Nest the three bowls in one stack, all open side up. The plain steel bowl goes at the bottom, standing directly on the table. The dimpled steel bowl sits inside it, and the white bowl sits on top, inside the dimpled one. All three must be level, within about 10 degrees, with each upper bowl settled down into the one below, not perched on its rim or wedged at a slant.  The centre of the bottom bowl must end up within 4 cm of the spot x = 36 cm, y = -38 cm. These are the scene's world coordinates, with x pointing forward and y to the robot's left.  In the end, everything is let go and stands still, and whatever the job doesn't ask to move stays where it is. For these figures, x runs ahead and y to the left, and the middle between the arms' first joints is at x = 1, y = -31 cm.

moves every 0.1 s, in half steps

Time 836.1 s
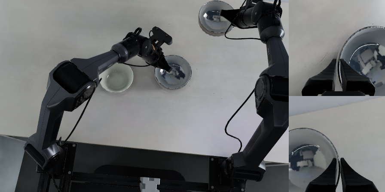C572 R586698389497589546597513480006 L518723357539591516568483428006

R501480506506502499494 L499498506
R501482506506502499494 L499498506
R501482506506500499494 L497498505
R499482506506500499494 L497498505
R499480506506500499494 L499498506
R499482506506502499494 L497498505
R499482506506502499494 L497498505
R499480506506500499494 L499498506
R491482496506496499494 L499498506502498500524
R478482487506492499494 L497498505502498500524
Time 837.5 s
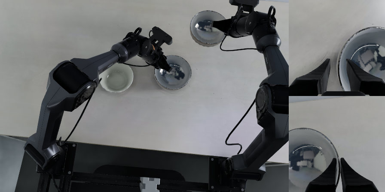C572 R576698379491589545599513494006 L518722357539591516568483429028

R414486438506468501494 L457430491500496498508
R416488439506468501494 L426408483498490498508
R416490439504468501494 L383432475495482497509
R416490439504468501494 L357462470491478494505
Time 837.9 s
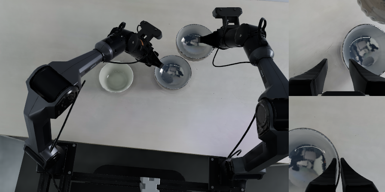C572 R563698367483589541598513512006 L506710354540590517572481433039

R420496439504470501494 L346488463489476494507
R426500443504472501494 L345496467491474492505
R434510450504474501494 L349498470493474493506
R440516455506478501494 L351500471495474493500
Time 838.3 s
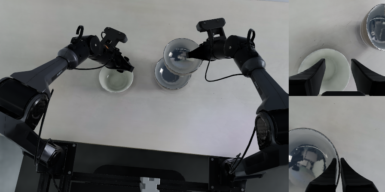C572 R551701357476590537595514528006 L481709347541590517580473446047

R455528469506484501494 L363504473495476493500
R467536479506488501494 L375508473495478493500
R481534492506494501494 L411508478497486495500
R490534500 L439508480496492497500
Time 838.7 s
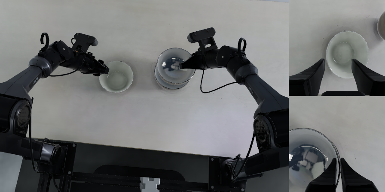C572 R546706353473589537593513535006 L463710344542588521585470457048

R495526505 L468504486
R497520505 L486500489
R497510504 L494500491
R497504504 L496500491
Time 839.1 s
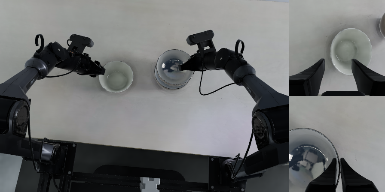C572 R546709353473589538593513535006 L460710344542588521586469458048

L496500491
L498498491
L498500491
L498500491
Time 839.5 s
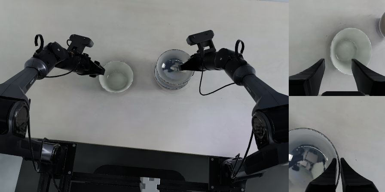C572 R546710353473589538593513535006 L460710343542588521585469458048

L497500493
L497500493
L497500493
L497500493
L497500493
L497500495
L499500496
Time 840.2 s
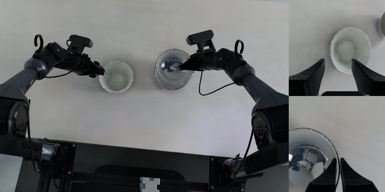C572 R545710354473588538593513535006 L459710343542588521585469458048

L499500496
hold
hold
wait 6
R500512498 L496512509
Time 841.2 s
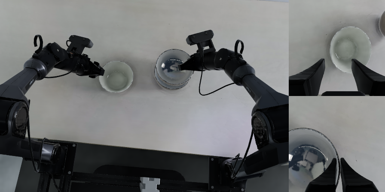C572 R545710354473588538593513535006 L459710343542588520585469458048

R499524496498500500494 L492524519498500498500
R499528496 L498546528498500498489
R498524498496500501494 L507564538500498498489
R500514500 L515562538502498498490
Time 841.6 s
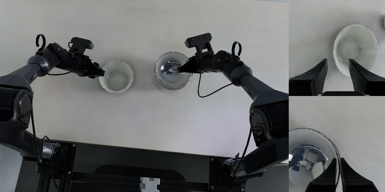C572 R545714353473589537593514535006 L459718344544588517584466459037

R500506500 L520554534504498501494
L517538526
L514526521
R502500500500500500524 L509514516504500501467
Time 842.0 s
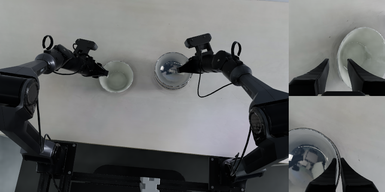C572 R545714353472589536593515535006 L461723347544588517585465460033

R502500500500500500524 L507506516504500501467
R502500500500500500517 L506504513504500503482
L504504511
L504504511
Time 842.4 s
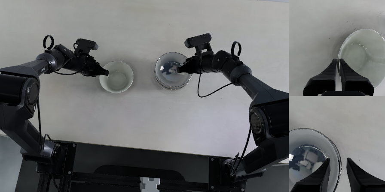C572 R545714353472589536593515535029 L462724347544588518585465459004

L502504511
L502504511
R505480495 L502486511
R508462491 L502468511
R531428486500506500511 L502426511
R556402483500512500511 L506388509
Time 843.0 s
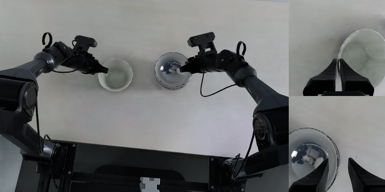C572 R548708351473589537593515533036 L461718348543588519585467459004

R594406488500524498519 L515368505
R622424493500532498515 L522364504
R637444497500538500520 L530396502
R643452500500540500514 L538428501
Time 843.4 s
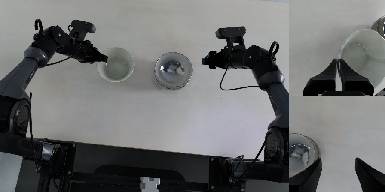C572 R568696350480589541598515515062 L464698349543588519585468458004

R628454501500538500517 L528464502
R616456501500534500511 L518482503
R584466500500524498509 L509488506
R559474499500518498505 L507490507
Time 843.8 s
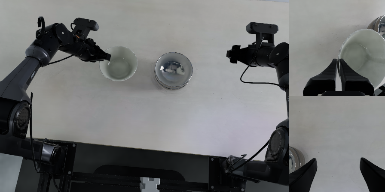C572 R586691350488589544599515497078 L466696349543589518585467459004

R529482498500510498500 L507490507
R513488498 L507490507
R504490499 L509490508
R504490501 L507490507
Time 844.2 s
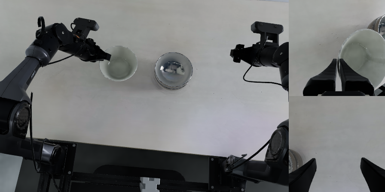C572 R588691350490589544599514494079 L466696349543589518585467459004

R502490500 L507490507
R502490500 L507490507
R502490500 L507490507
R502490500 L507490507
R502490500 L507490507
R502490500 L505494505
R502492500 L502496502
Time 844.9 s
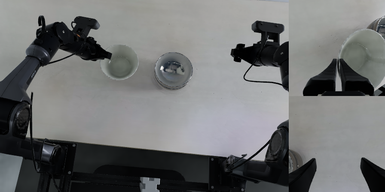C572 R588690350490589545599514494079 L467695350543588519585468459004

hold
hold
hold
L522498504500504498496
L544498507498508498496
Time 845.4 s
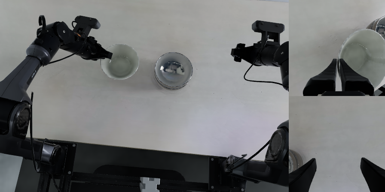C572 R588689350490589545599514494079 L469694350543588519585468458004

L587500511495516495496
L622504514491524494496
L644508514489528494496
L652506514487530493496
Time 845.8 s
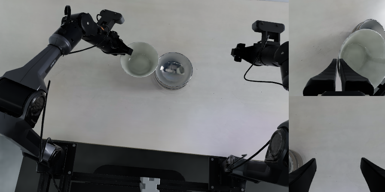C572 R588689350490589545599514494079 L488694353548587510577464447004

L648510513487528495496
L642514512487528495496
L625530508489524496496
L607544507489520496496
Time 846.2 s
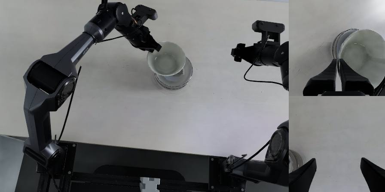C572 R588689350490589545599514494079 L509695356551586499567460438004

L567554503490512498496
L537558499492506498496
L515546499
L508532502
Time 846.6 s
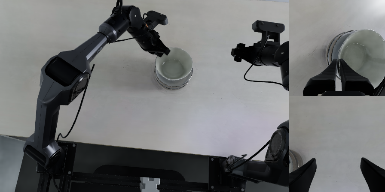C572 R588689350490589545599514494079 L517704356550586491564456437004

L505520503
L504514503
L504510501
L504510501
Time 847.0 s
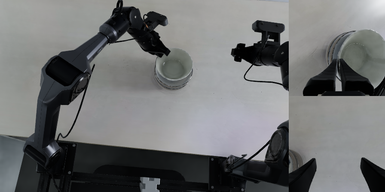C572 R588689350490589545599514494079 L517705356551586492564456437004

L502508500
L502508500
L502508500
L502506502
L502506500
L502506500
L502506500
L502506500
L502506500
L502506500
L502506500
L502506502
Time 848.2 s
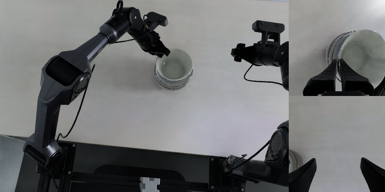C572 R588689350490589545599514494079 L518706356551586492564456437004

L502504500
L500502500
hold
hold
L502508498
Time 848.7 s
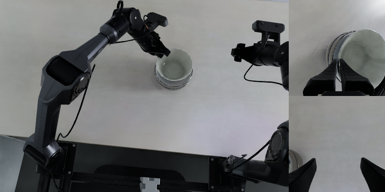C572 R588689350490589545599514494079 L518706356551586491564456437004

L505514495
L505516493
L508514491
L505508495
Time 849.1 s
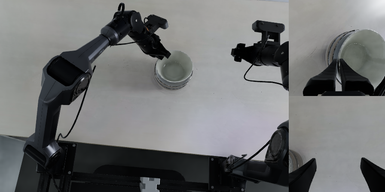C572 R588689350490589545599514494079 L518708355551586492564456437004

L505504497
L502502498500500498526
L502500498500500498526
L500500498500502500517
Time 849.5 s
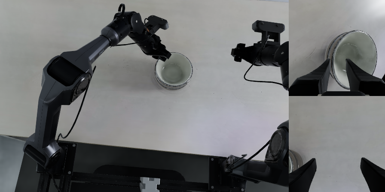C572 R588689350490589545599514494079 L519709355552585492564455437028

hold
L494482501
L490466500
L475428501502500498515
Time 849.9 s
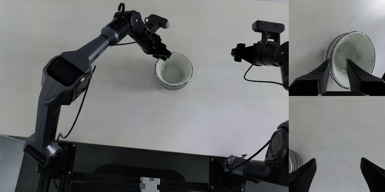C572 R588689350490589545599514494079 L519706355553585492563455436032

L463396503505498497515
L449388508510492492533
L443394511517488487527
L452426507514488489523
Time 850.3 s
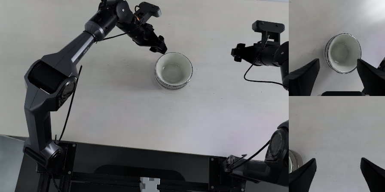C572 R588689350490589545599514494079 L513689355557582499562455436071

L466452508510492490511
L482478507507494495505
L489492506
L493496505
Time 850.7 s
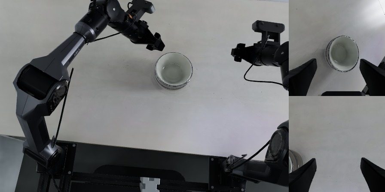C572 R588689350490589545599514494079 L511685356560580503563455436078

L493496503
L493496503
L493496503
L493498503
L493498503
L493498503
L495498503
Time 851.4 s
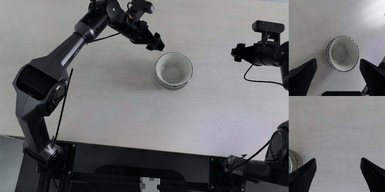C572 R588689350490589545599514494079 L510685356560580503563455436078

L495498503
L495498505
L495498505
L495498503
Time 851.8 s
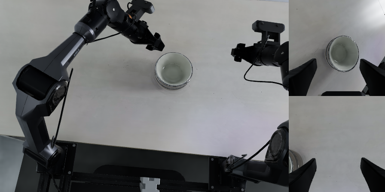C572 R588689350490589545599514494079 L510685356560580503563455436078

L495498503
L495498505
L495498505
L495498503
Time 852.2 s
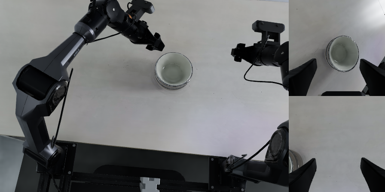C572 R588689350490589545599514494079 L510685356560580503563455436078

L495498503
L495498505
L495498505
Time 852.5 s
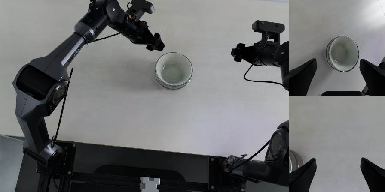C572 R588689350490589545599514494079 L510685356560580503563455436078

L495498503
L495498505
done
